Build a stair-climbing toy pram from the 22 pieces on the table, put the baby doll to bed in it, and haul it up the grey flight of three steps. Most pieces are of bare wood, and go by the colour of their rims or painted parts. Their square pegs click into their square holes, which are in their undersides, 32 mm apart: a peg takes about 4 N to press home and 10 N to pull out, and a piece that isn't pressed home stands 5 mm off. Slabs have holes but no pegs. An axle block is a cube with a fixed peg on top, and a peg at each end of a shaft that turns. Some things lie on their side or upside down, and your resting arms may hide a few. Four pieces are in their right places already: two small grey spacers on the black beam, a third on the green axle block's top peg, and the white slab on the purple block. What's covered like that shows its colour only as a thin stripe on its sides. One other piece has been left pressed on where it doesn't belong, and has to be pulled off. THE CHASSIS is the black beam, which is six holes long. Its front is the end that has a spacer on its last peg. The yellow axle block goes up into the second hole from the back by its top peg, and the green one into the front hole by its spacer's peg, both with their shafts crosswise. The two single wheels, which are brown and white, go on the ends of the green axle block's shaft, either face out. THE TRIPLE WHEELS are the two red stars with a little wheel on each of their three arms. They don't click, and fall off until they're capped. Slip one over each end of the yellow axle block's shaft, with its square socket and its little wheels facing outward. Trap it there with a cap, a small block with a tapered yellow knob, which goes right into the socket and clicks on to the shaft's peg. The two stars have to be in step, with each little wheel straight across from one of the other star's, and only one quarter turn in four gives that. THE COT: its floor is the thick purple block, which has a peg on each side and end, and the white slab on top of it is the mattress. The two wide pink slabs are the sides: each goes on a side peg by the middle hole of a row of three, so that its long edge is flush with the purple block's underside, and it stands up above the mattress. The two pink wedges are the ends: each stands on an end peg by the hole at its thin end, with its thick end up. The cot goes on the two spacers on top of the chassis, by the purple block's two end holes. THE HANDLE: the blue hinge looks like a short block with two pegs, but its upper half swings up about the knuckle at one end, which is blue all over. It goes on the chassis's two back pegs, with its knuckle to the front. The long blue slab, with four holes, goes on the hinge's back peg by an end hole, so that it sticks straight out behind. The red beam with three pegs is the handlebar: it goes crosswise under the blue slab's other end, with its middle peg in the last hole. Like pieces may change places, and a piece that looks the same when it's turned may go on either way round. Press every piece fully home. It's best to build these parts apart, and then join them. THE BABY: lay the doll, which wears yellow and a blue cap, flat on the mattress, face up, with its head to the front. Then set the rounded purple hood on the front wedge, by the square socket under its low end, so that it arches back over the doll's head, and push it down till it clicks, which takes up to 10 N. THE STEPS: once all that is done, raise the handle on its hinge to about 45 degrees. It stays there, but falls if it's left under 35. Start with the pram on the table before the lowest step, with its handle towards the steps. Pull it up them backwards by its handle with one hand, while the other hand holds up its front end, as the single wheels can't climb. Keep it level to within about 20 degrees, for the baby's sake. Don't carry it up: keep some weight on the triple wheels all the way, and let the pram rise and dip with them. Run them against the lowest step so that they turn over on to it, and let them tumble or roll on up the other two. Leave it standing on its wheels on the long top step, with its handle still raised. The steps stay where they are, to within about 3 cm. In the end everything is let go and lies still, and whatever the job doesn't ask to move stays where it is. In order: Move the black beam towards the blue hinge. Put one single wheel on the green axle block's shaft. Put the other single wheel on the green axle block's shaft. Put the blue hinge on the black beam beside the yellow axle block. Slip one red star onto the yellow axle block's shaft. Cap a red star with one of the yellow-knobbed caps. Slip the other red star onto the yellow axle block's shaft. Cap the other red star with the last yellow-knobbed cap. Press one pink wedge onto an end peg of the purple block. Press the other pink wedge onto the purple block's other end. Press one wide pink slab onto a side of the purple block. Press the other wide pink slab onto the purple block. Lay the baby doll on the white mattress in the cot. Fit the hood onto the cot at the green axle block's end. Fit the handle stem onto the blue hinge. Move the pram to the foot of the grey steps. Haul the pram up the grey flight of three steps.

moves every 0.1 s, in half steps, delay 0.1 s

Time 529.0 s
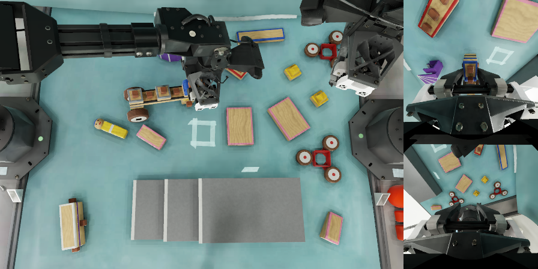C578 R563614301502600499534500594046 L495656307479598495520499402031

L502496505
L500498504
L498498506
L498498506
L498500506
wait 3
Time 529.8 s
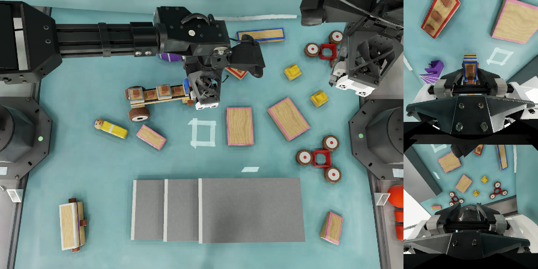C578 R563614301502600499534500594046 L496655308481598496520500402031

hold
hold
hold
L500502500500500500517
L500500500500500500516
L500500500500500500514
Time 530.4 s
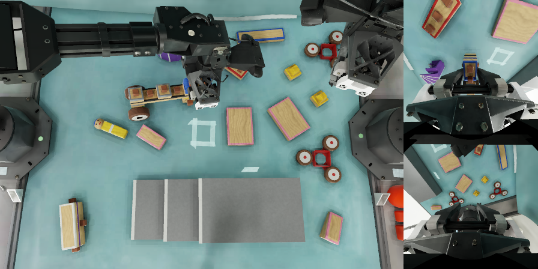C578 R563614301502600499534500594046 L496655308481598497520501402044

hold
hold
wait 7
L504482500
L506464501
L488440497
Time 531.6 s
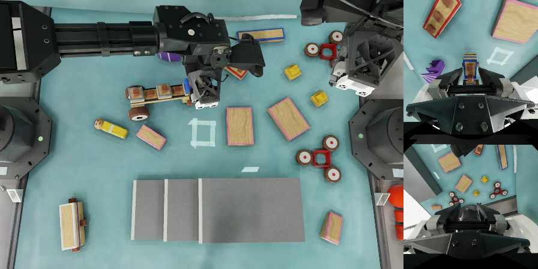C578 R563614301502600499534500594046 L496653308480598497520501402046

L466424492
L442434488499502497500
L424454485499502497500
L429486489
L443508491
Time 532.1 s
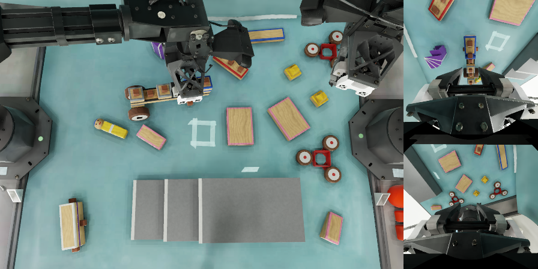C578 R563614301502600499534500594046 L485640306483599497520500402046

L464526493
L480534496
L490526498
L494518498
L496510498
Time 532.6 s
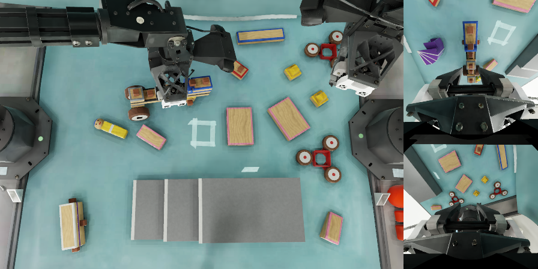C578 R563614301502600499534500594046 L480644305483599497520500402046

L496510500
L496508498
L496508498
L496508498
L496508498
L496508500
L498508499
L498506499
L498508499
L498506499
L497506501
L498506499
L500506500
L500506500
L500506500
L498506499
L500506500
L496524498497500503500
L494542498
L494552499
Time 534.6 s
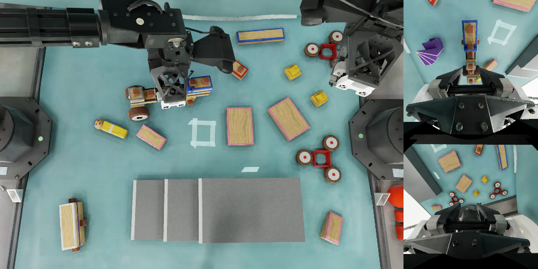C578 R563614301502600499534500594046 L480646305484599496520499402046

L492554499496500505500
L492550499
L492544499
L491542496
L492542499
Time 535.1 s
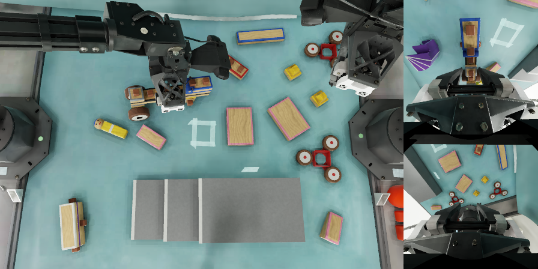C578 R563614301502600499534500594046 L479653305483598495520498402046

L494526498
L498512499500500500500
L498508499
L498506499
L498504499
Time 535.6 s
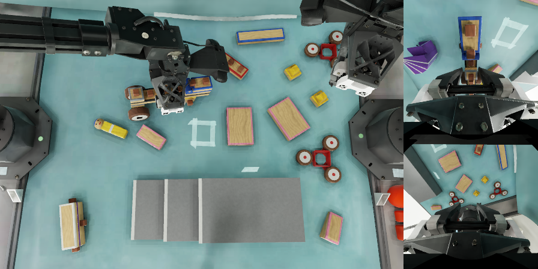C578 R563614301502600499534500594046 L479656305484599495520498402046

L496504498
L498504499
hold
hold
L499504497
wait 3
L500502500499500502460
L498504499499500502460
L500502500499500502469
L500502500499500502470
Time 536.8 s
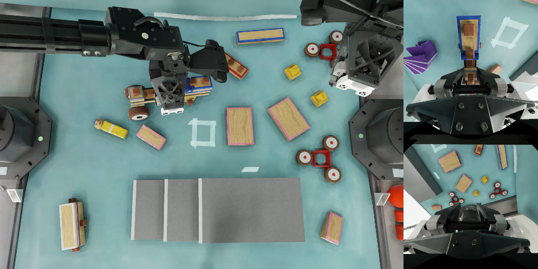C578 R563614301502600499534500594046 L478656305484599495520498402031

L500502500500500500470
L500502500500500500470
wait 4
R497514486500496500500 L500486500
R496530474498492499500 L500472500
R496556448498486499500 L513452505502510490490
R498574432500482500500 L532436511503518477490
R508592414500478500507 L551432517507530464490
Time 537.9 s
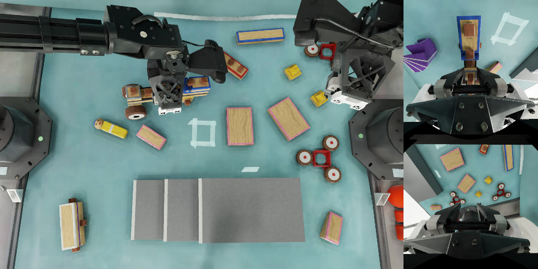C578 R562620296503600499529501596046 L478654305483598495516498401031

R518600408500476500507 L560436521510536456490
R531602411500476500500 L564436523514538452490
R543602414500474500500 L560438523515538454490
R548592429500476500500 L555438523517538455490
R551584441500478500500 L553434525519538456490
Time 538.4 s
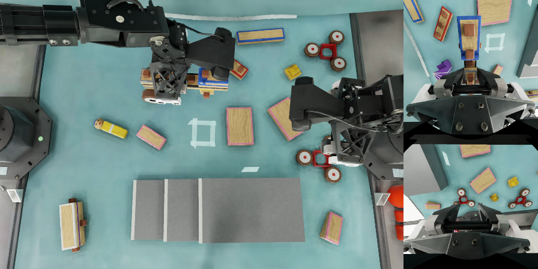C578 R569643275503600499509500600052 L490642309516599504484506401031

R545572460500486500500 L552432526522536457490
R538566473500490500500 L550432526525534456490
R523554488 L551432524530534456490
R513546495 L549432523531534457490
R508530501 L548438525535532458490
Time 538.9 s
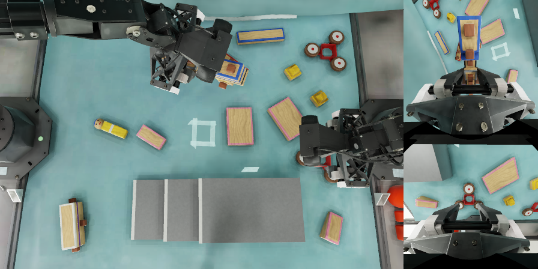C578 R574655269501600499501501600052 L499633314543590511463529412031

R506516501 L546444524537530459490
R508510501 L544464523536528461490
R508508501 L544480523536526461490
R508508501 L537498520535522465490
R506506501 L532512516533520468490
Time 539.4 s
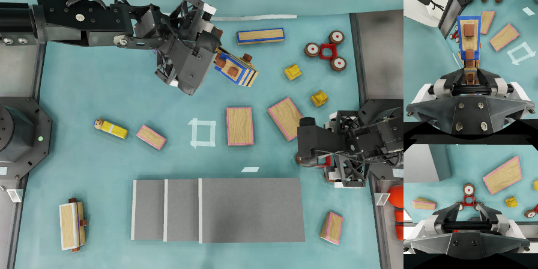C578 R575657269501600499501501600052 L508628319568571520456561434031

R506506501 L525524506531520472490
R506506501 L523532501529520473490
R506506501 L517530496529520473490
R508508501 L509530493529520473490
R508506501 L501526487525518472490
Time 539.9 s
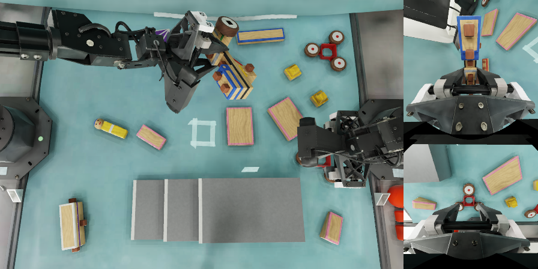C578 R575657269501600499501501600052 L513633320584550522461583459031

R508506501 L496522483525518472490
R506506501 L490516478523518471490
R508506501 L485514474523518471490
R506506501 L478510471521518470490
R506506501 L472506469521518470490
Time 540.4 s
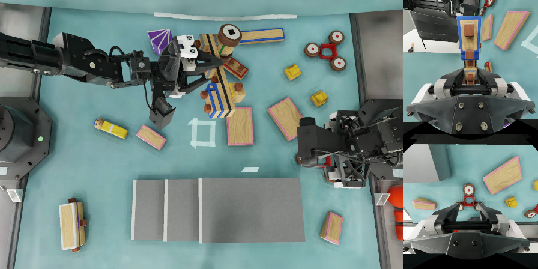C578 R575657269501600499501501600052 L511638315595528516475595483031

R508506501 L468504469518516473490
R508506501 L468500469515514474490
R508506501 L470500474511510479490
R506506501 L472498479508508482490
R506506501 L478500486505504487490
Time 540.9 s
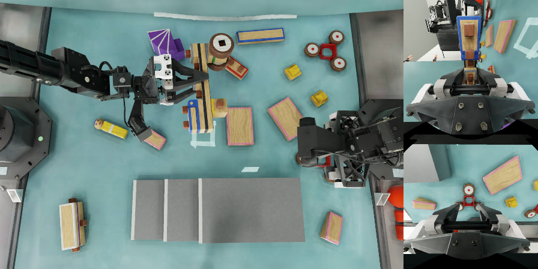C578 R575657269501600499501501600052 L505637308599508507492600498031

R506506501 L481500490503504488490
R506506501 L488504493501502494490
R506506501 L494504498
R504504500 L497508501
R504504500 L499506502
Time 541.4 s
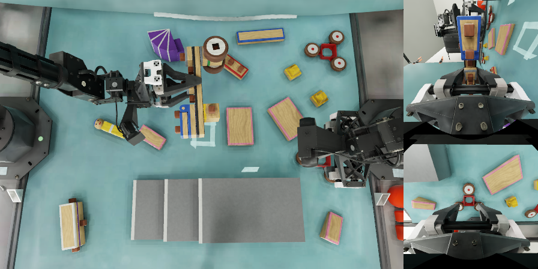C578 R575657269502600499501501600052 L502636306600502505498600501031

R506504501 L500506500
R504504500 L499508502
R504504502 L499506502
R504504502 L499506502
R504504500 L499506502
R504504500 L499504502
R502504501 L499504502
R504504502 L500504500
R504504502 L499504502
R504504500 L499506502
R504504500 L499504502
R502504501
R504504502 L499504502
R504504500
R504504502 L499506502
R504502502
R504502502 L499504502
R504504500 L498504504
R504504500 L498504504
R504516502501498498500
R504528500
R505538504
R504540506
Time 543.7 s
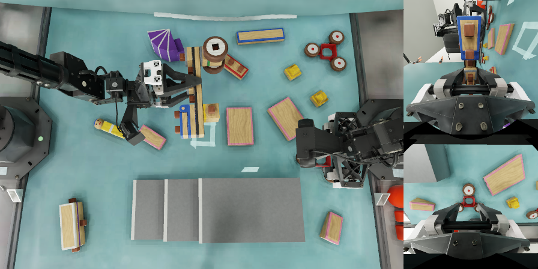C578 R575661269502600499501501600052 L502637306600502505498600501031

R504536506
R505534504
R505532504
R507532505
R503520503
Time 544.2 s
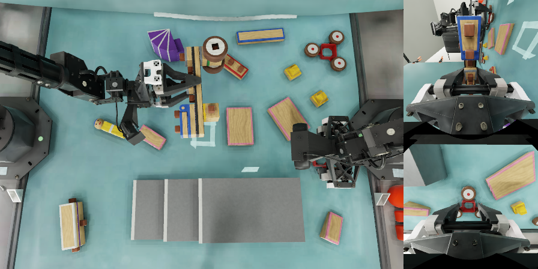C578 R575667269502600499500501600052 L502637306600502505498600501031

R501510503
R502504501
hold
hold
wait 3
R501502503500502500460
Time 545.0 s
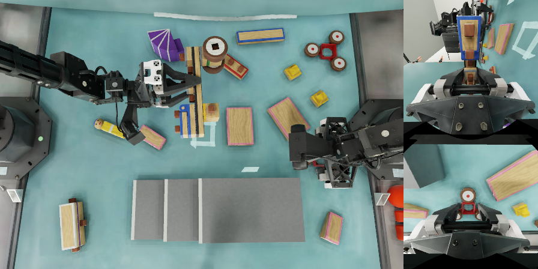C578 R575668269503600500500500600052 L502637306600502505498600501031

R502500501500502500460
R502500501500502500460
R502500501500502500461
R502500501500502500461
hold
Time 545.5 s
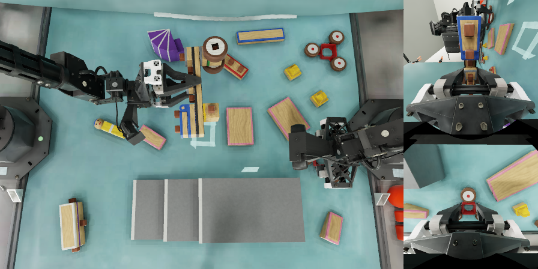C578 R575668269503600500501500600039 L502637306600502505498600501031

hold
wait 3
R502478501
R497456501
R461428499
R424410496498498504490
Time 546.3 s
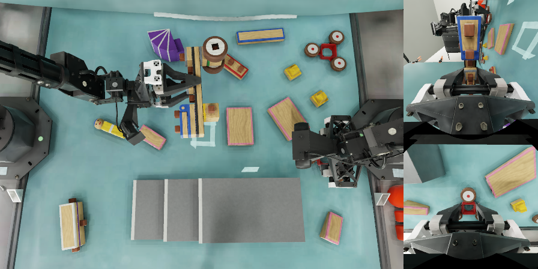C578 R576664269504600500501500600039 L502637306600502505498600501031

R394394498
R381388504498496504490
R381382510499496502490
R383378515
R387376526501496503490
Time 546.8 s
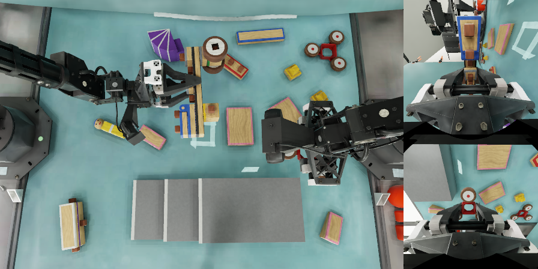C578 R552640270504600499499501600039 L502637306600502505498600501031

R391374532500494504490
R390382544500494504490
R387390556500494504490
R400404562500496504490
R412416563500496504490
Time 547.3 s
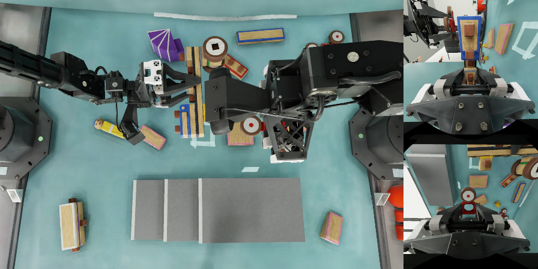C578 R532620279505600500496501600039 L502637306600502505498600501031

R430432557499496506490
R441446551499496506490
R463476530499498506490
R481502514
R490502502499496506490
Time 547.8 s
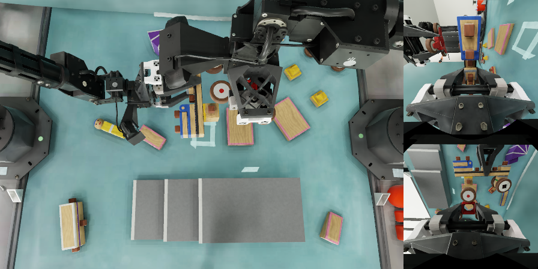C578 R520612289505600499495501600039 L502637306600502505498600501031

R496498500
R498492499
R498492499
R497492501
R498494499
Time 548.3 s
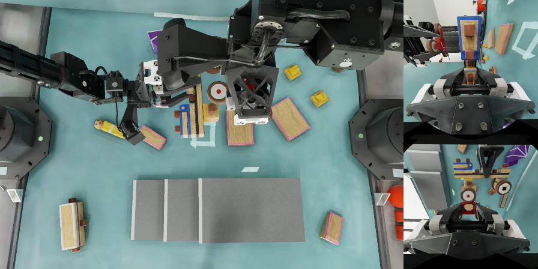C578 R519613289504600499494501600039 L502637306600502505498600501031

R500492500
R499492502
R500494500
R498492499
R500492500
R499492502
R498492499
R475504494
R453518489502498501490
R452546484501496492490
R463566480500496485490
R474544485501496494490
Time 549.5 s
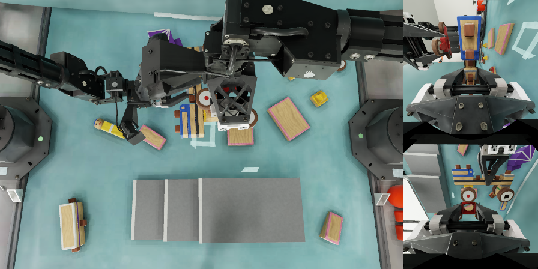C578 R514620289509600499493501600039 L502637306600502505498600501031

R478514491500498504490
R476488494501500513490
R477488497501500513490
R478486495501500513490
R477486497501500513490
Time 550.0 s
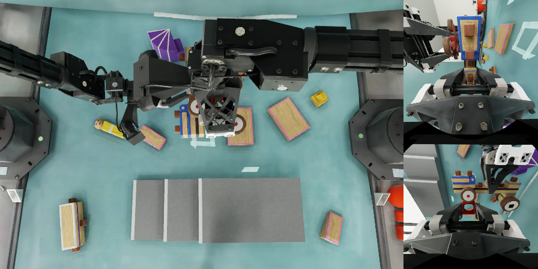C578 R510626288509600499492501600039 L502637306600502505498600501031

R476486494501498513490
R478486495502498512490
R476486494501498513490
R476486494501498513490
R481484494502498512490
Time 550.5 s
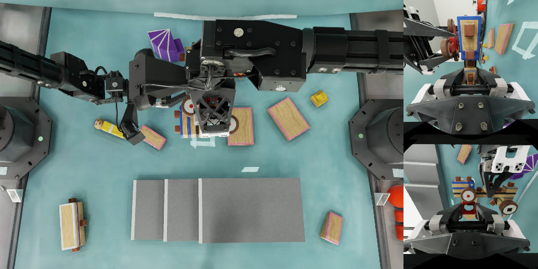C578 R506627288503600500492500600039 L502637306600502505498600501031

R487482495501498509490
R493486497
R498490499501498503490
R498488499
R498488499
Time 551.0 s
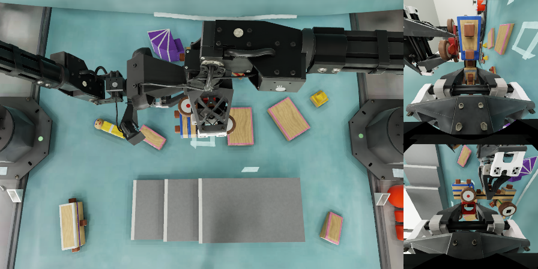C578 R506627288502600500492500600039 L502637306600502505498600501031

R496488498
R496488498
R496486498
R496486498
R496486498
R496488498
R496486498
R496488498
R496488498
R496488498
R496488498
R495494496
R497502492500496504490
R496504494500496504490
R499506493
R501504494
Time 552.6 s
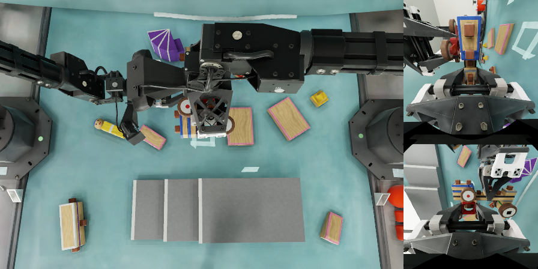C578 R505628288501600500491500600039 L502637306600502505498600501031

R501504494
R501504494
R502504494
R502504494
R502502494
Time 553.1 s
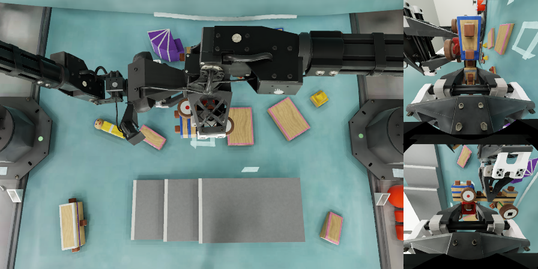C578 R505630288501600500491500600039 L502637306600502505498600501031

R502498496
R504498502500500500490
hold
hold
hold
hold
R502496501
R500494500
R500494500
hold
R500494500
R500494500
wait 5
R497498497501498503490
R496500494
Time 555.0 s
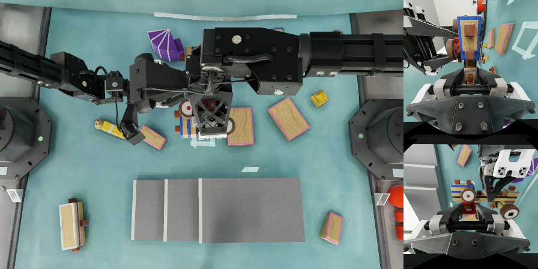C578 R506630288501600501491500600039 L502637306600502505498600501031

R498504495
R499504493
R498504495
R499502493
R499504493
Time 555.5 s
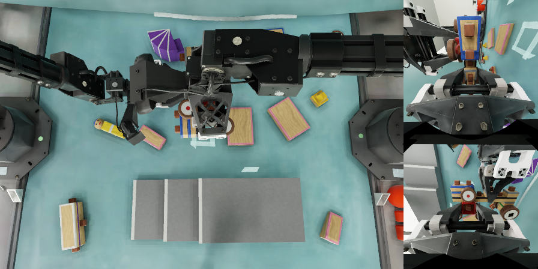C578 R505631288501600501491499600039 L502637306600502505498600501031

R499504493
R500504496
R501506494
R501504494
R500504496
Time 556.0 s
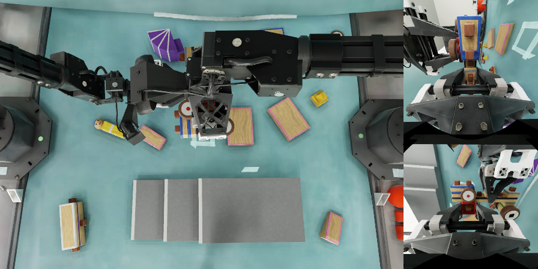C578 R505631288500600501491499600039 L502637306600502505498600501031

R500500496
R502500501500500500490
R501496498
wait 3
R500498500500500500514
R500500500500500500512
R501498498498500499509
hold
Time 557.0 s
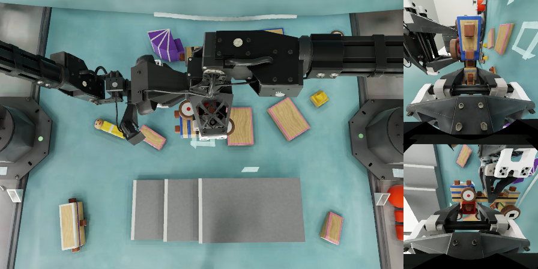C578 R506631288500600501491499600049 L502637306600502505498600501031

hold
hold
hold
hold
hold
hold
hold
R497500503
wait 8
R500478500
R500458500
R523454534500518500500
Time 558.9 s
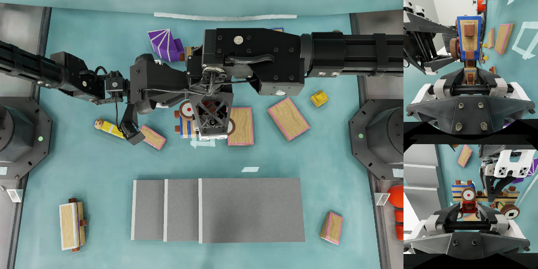C578 R505629288501600500491500600049 L502637306600502505498600501031

R544462571500534500500
R573478605500552500485
R595498619499560497485
R609516612499564497491
R614530601498564499500
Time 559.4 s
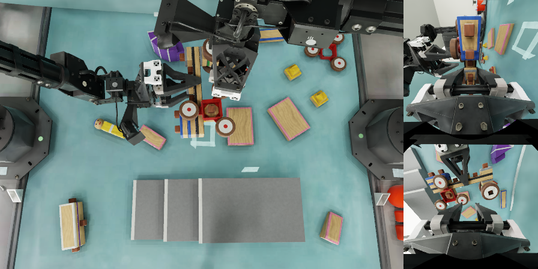C578 R520624309501600500527500596035 L502637306600502505498600501031

R619550583499564497500
R623564570499560497500
R623578552499558497500
R625584542499556497500
R617582526499552497500
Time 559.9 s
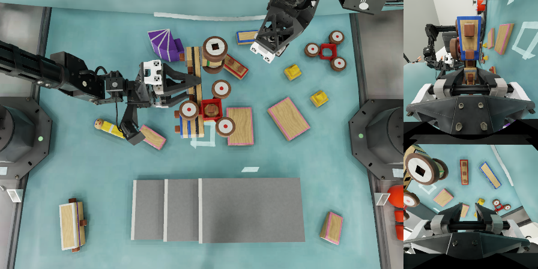C578 R542635324500600499564501577035 L502637306600502505498600501031

R609578516497546497500
R587570504497536497500
R573568496497528497500
R544560493497516497500
R524554490497508497500
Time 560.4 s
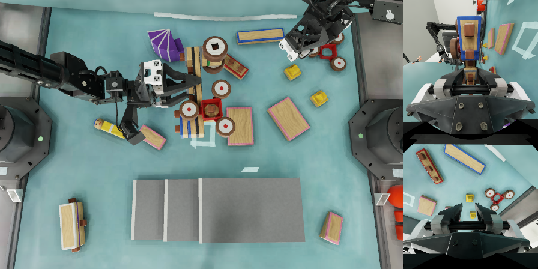C578 R561648328499600499584501555035 L502637306600502505498600501031

R513538490
R513528490496502494500
R513522490496500494500
R514520488496502494500
R513520490496500494500
